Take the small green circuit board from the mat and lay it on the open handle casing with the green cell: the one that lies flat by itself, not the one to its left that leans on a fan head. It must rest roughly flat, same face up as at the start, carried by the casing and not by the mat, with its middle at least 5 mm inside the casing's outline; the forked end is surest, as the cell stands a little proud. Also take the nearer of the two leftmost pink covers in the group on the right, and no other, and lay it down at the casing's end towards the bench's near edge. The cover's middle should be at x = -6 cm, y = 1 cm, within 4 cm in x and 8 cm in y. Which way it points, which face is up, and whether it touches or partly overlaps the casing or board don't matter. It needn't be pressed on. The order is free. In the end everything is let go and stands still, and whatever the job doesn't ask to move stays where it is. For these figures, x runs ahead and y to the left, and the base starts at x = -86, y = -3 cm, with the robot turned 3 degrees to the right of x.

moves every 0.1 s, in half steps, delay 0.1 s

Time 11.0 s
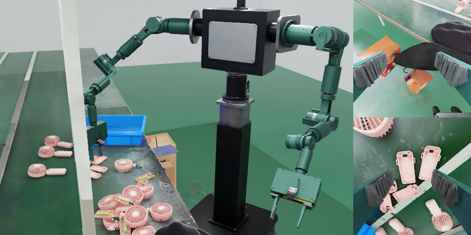C520 R393712672501600498460498408062e407614739 L583691508459567438416500555080e655641612 E500547

R502526496503494501500
R501516497
R500504500
hold
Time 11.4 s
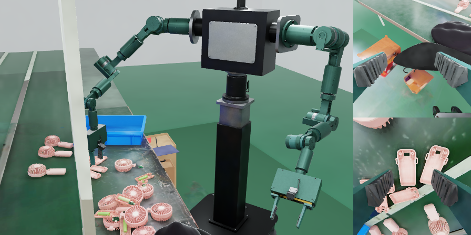C520 R393716672501600500462500407062e409616735 L583691508459567438416500555080e655641612 E500547

hold
R502508518500498500474
R506514537500498500474
R506524542502498499468
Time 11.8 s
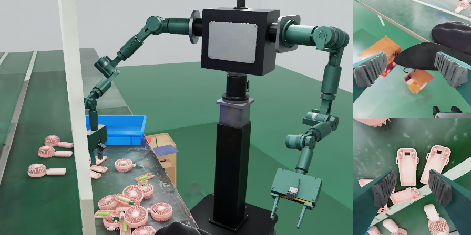C520 R393718675500600500464500407042e409616737 L583691508459567438416500555080e655641612 E500547

R505532535502500499479
R504534517500500500490
R501534504
R503526501
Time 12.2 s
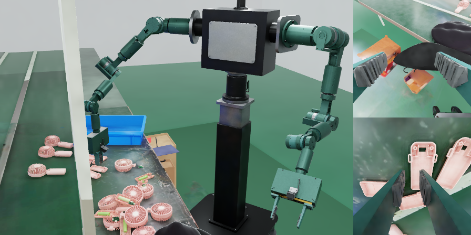C520 R394725680501600500464500407023e411617740 L583691508459567438416500555080e655641612 E500547

R503520501
R502510499500500500477
R500502500500500500478
R500500500500500500487
